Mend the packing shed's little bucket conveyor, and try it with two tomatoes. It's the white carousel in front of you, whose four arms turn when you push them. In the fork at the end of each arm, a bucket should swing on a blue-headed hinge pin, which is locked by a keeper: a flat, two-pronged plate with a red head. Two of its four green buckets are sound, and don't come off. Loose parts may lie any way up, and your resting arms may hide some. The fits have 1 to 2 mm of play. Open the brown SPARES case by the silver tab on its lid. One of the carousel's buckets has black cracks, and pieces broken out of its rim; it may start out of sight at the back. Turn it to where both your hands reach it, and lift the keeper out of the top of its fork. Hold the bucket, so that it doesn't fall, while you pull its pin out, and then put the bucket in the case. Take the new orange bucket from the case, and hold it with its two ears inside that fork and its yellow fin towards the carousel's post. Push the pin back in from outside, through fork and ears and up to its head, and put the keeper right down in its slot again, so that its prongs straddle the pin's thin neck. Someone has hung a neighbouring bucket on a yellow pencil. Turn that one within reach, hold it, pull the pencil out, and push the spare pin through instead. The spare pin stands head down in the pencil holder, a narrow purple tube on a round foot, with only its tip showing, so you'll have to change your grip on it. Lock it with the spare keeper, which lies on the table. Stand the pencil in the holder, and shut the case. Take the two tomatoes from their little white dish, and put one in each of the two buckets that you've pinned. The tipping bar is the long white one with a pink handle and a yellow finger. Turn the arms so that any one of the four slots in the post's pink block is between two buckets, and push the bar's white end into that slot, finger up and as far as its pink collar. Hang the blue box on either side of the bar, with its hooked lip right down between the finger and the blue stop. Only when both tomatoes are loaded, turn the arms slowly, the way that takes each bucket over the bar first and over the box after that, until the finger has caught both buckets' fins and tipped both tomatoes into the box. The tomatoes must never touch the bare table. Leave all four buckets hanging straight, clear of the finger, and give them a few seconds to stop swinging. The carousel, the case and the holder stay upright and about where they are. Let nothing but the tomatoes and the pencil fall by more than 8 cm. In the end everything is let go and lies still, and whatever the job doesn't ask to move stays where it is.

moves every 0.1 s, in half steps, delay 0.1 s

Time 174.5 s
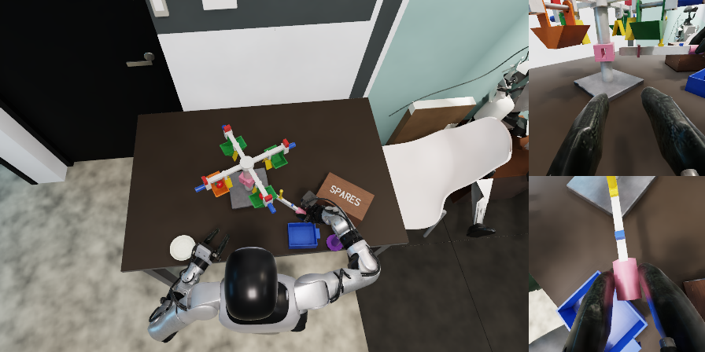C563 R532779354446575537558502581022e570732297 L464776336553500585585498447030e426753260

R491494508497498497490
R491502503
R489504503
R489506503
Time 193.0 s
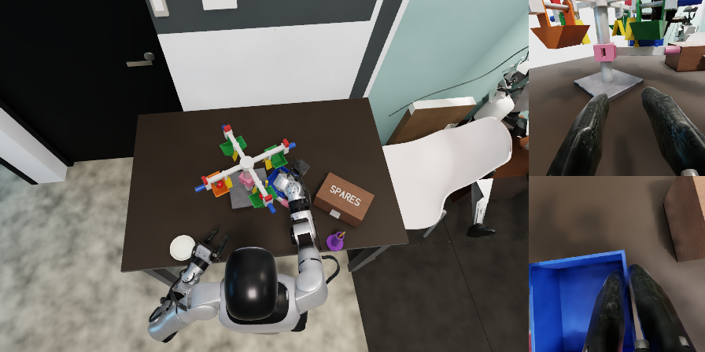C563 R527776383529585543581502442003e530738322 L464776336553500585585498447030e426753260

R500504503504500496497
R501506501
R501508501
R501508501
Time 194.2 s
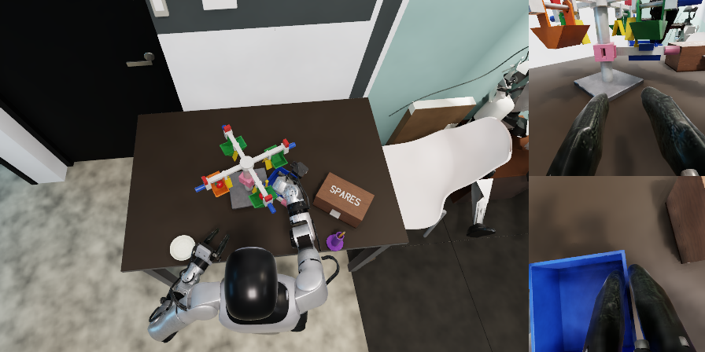C563 R527779383530584545581503442003e529740321 L464776336553500585585498447030e426753260

R500506500
R500500500
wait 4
R501500499
R501502499
R501504499
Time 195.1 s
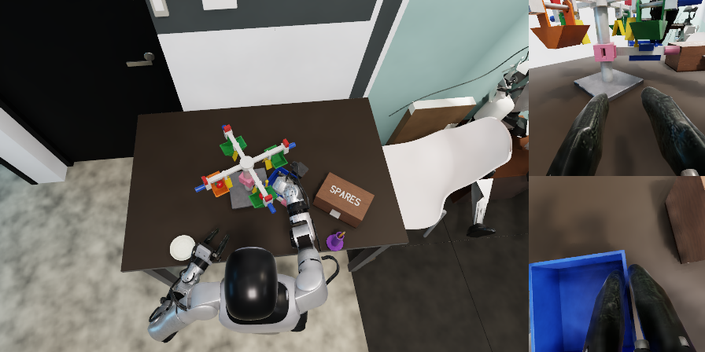C563 R527780383530584545581502442003e529740321 L464776336553500585585498447030e426753260

R501506499
R501510499
R501508499
R503504500
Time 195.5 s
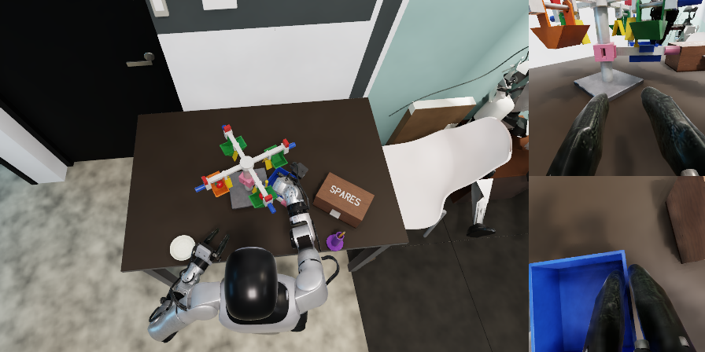C563 R527780383530584546581502442003e529741321 L464776336553500585585498447030e426753260

hold
hold
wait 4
R501502499500502500517
R501500499500502500517
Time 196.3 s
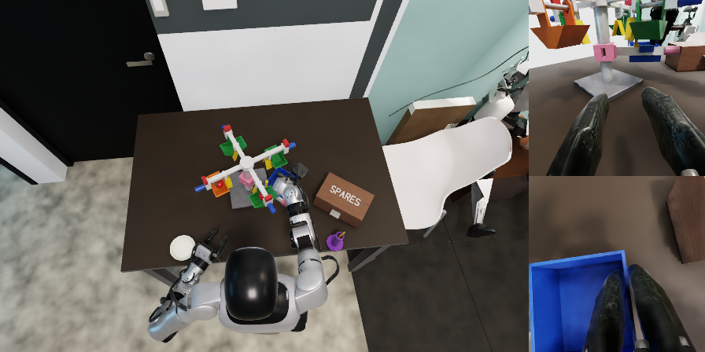C563 R527780383530584546581502442004e529741321 L464776336553500585585498447030e426753260

R501500499500502500513
hold
R501478501500498500500
R501456504
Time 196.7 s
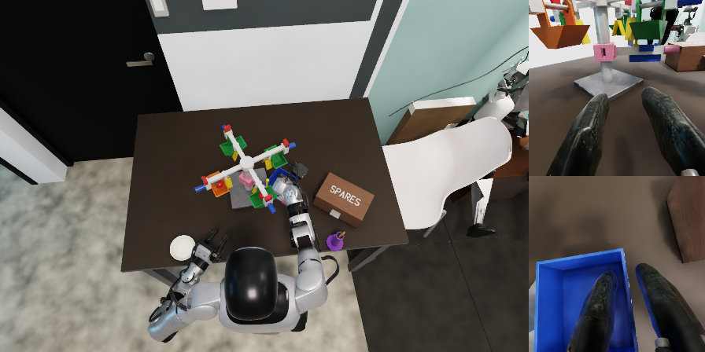C563 R527780383530584546581502442018e530741321 L464776336553500585585498447030e426753260

R489422503508478503500
R476398501515462507500
R456380498525446512500
R443376496528440512500
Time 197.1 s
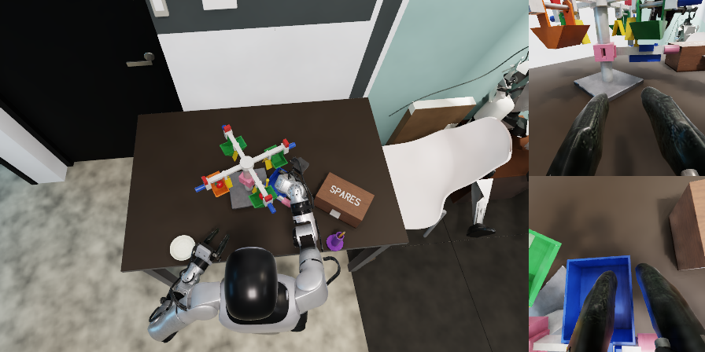C563 R525768383523581554588506453018e532739322 L464776336553500585585498447030e426753260

R418386493530434510500
R400396491527430508500
R376414487523428492500
R363428482522428476500
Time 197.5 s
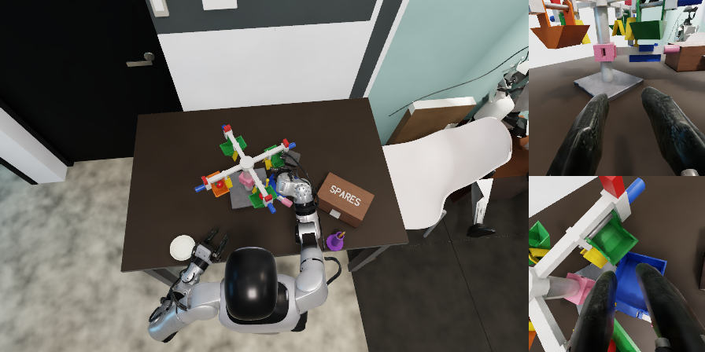C563 R511749382496572570598515491018e532736323 L464776336553500585585498447030e426753260

R358462476517430478500
R360490474510432485500
R396510478506450489500
R424514485504464490500
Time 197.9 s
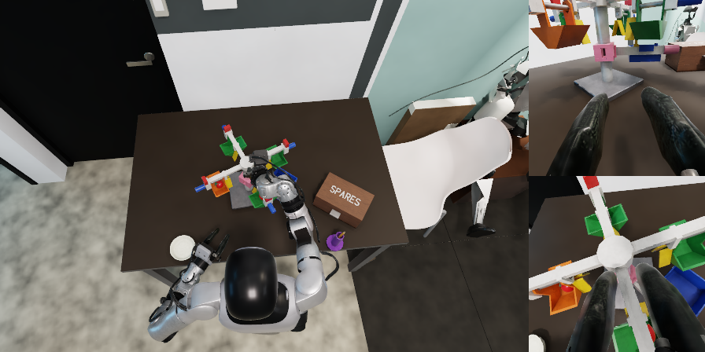C563 R487742379472565570594504533018e527729325 L464776336553500585585498447030e426753260

R461512491503482494500
R483504497501492499500
R494498500
R497496500
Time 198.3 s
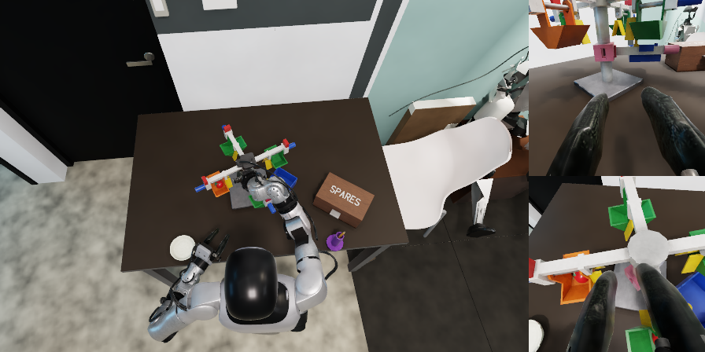C563 R481744377467566568590500544018e524728326 L464776336553500585585498447030e426753260

R501496501
R500496500
R500496500
R501496501
hold
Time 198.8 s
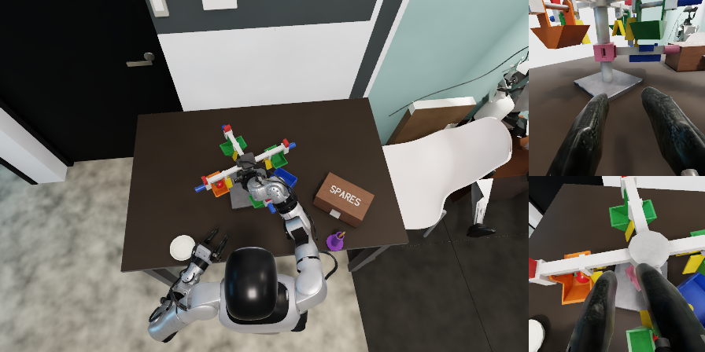C563 R480744377467565568590500544018e524728326 L464776336553500585585498447030e426753260

hold
hold
R500518500500502500481
R497538500500502500481
R501548499503502500492
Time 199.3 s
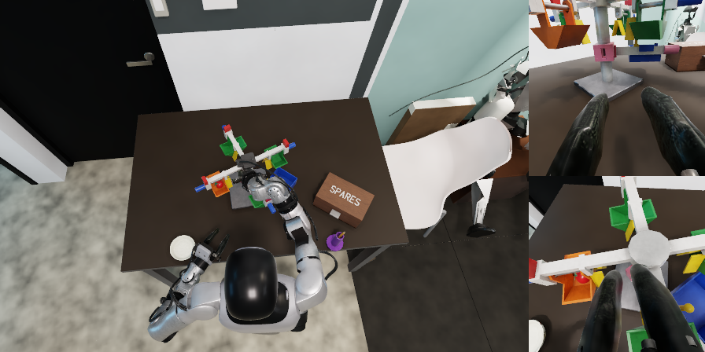C563 R481745377466565568590501544004e525729325 L464776336553500585585498447030e426753260

R504546499
R507526499503502500500
R513512499
R516504499500504500500
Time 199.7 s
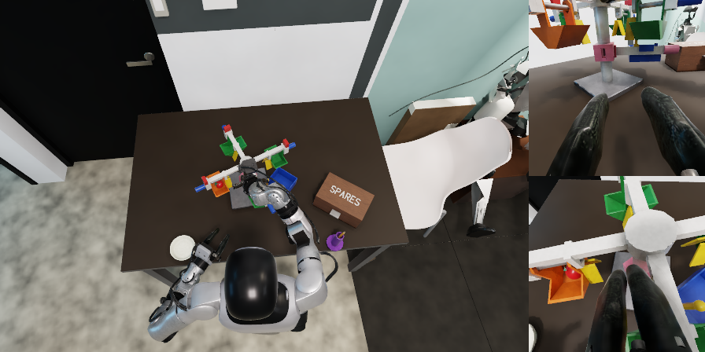C563 R481751377467565569590501543000e527735324 L464776336553500585585498447030e426753260

R520504500500506500500
R518504499
R518504499499504499500
R520504500499504499500
